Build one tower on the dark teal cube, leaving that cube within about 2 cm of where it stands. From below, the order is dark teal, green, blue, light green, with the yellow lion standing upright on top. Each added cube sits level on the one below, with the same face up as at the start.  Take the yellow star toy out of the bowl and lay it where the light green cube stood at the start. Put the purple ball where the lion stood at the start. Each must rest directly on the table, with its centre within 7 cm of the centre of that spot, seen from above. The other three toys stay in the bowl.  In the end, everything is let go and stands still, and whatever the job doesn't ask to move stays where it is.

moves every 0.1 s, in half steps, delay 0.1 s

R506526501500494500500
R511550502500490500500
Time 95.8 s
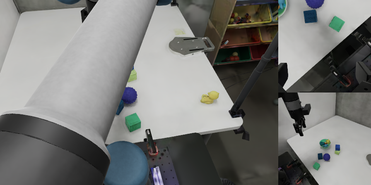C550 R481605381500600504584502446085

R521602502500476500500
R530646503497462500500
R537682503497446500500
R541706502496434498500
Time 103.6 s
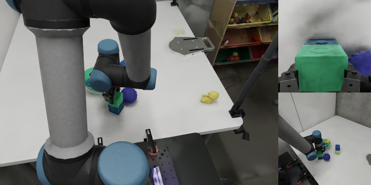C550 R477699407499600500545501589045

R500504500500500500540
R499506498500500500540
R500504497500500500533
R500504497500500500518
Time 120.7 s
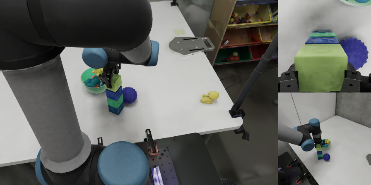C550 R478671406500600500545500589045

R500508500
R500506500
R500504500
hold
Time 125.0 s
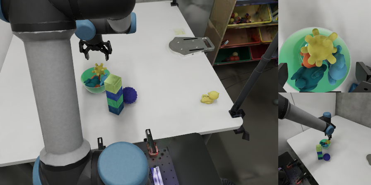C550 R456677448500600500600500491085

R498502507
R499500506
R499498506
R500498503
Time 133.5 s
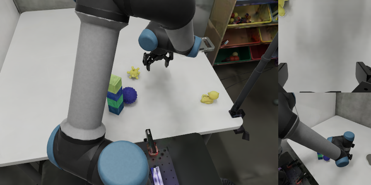C550 R531688444500600500595500532085

R702478410500420500490
R702482410500420500500
R703486407500422500500
R703490407500426500500
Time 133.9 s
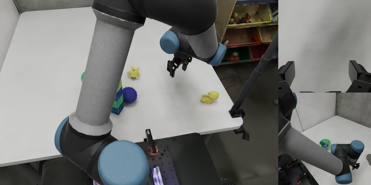C550 R556686434500600499579500561068

R704494409500430500500
R691500416500442500500
R676508422500450500500
R641516438500464500500
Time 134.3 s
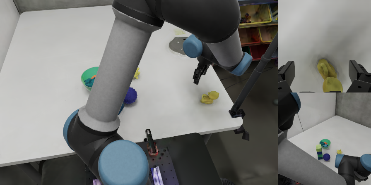C550 R579685424500600499558501582068

R606522452500474500500
R569518469500484500500
R542514479500490500500
R523508488
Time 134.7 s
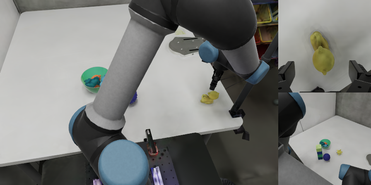C550 R593688418500600499547501588068

R512504493
R508502497
R506500498
R504500499
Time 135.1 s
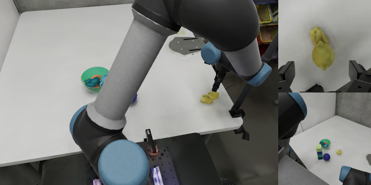C550 R595688417500600499546501589068

hold
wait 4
R500524500
R500550500
R500580500500498500500
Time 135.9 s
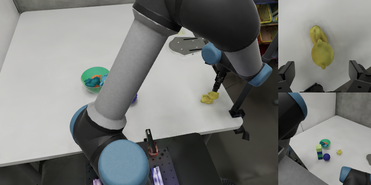C550 R596689417500600499545501589068

R499604498
R498600497
R498592497
R496570495
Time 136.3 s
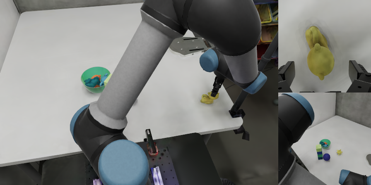C550 R596699417500600500545500589068

R496552495
R495534496501500502460
R495520496501500502460
R495510496501500502460
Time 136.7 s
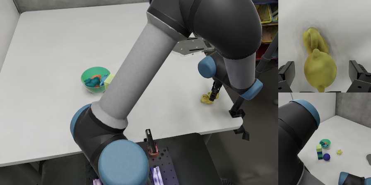C550 R596706417500600500545500589068

R495504496
R496502498498500501460
R496500498498500501461
R496500498498500501472
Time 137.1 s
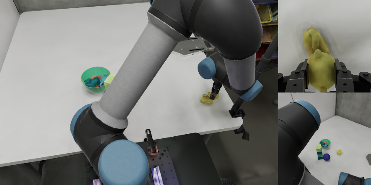C550 R596706417500600500545500589028

R496500498498498501472
R497500500500498500473
R497500500500498500473
R498500501500500500473
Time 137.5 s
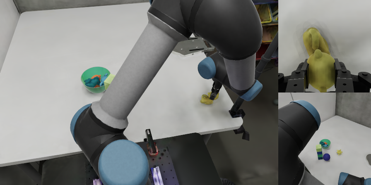C550 R596707417500600500545501589027

hold
R492478499
R484456499
R448422494500510500490
R414396489500520500490
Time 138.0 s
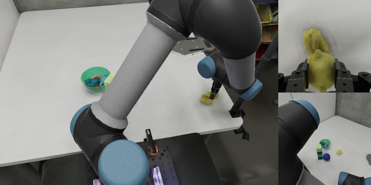C550 R595705417500600499545501589027

R377378484500534500490
R349370480500546500490
R329368477500556500490
R318370475502564499490
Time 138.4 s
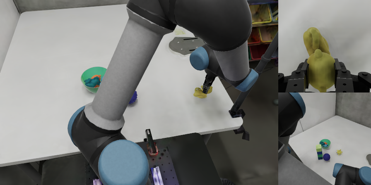C550 R582691415499600499555501584027

R311374473502572499490
R308378473502576499490
R303384472500580500490
R303386472500584500490
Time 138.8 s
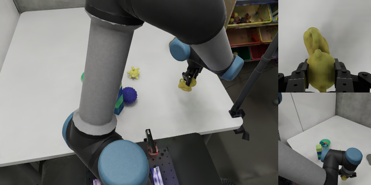C550 R560676412500600500576500565027

R300390471500584500490
R297394471500586500490
R294398470500584500490
R293402469500584500490
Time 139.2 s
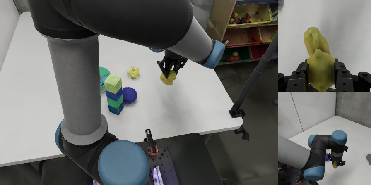C550 R536663409500600500594500535027

R290408468500580500490
R290412468500578500490
R287424468500572500490
R283434469500566500490
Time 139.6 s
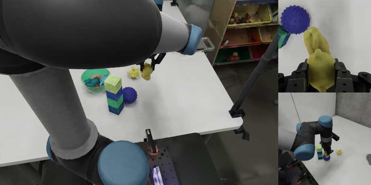C550 R510651406500600500600500502027

R301468470500554500490
R321498473500544500490
R371524481500530500490
R415544486500518500490
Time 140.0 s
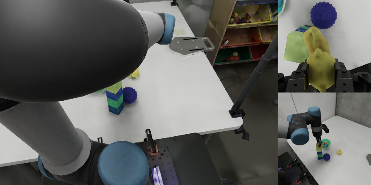C550 R486647403500600499597500478027

R451544491501510502490
R476538495
R489526498
R494516499
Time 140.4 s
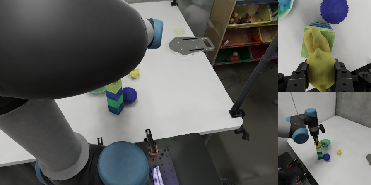C550 R478651401500600500596500472027

R497510500
R498506501
R500504500
hold
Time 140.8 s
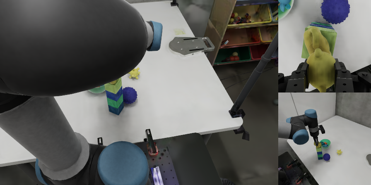C550 R478652401499600500596501472027

hold
hold
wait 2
R500502500499500498540
R500502500499500498540
